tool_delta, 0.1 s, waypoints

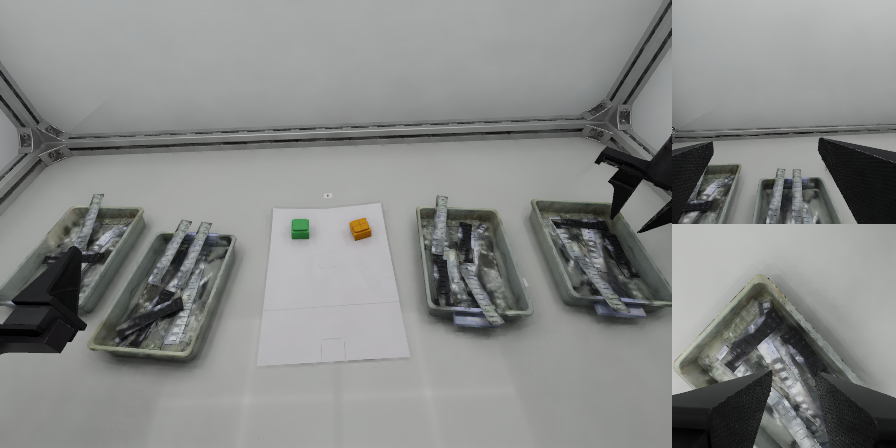R 445 376 350, 0 100 0, 66 0 -75, 37. L -310 251 198, 3 0 100, 100 -1 -3, 88. Camera 456, -2 73 68, 100 3 0

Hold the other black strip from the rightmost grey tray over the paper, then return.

R512471501500500549501 L501500500500500500500
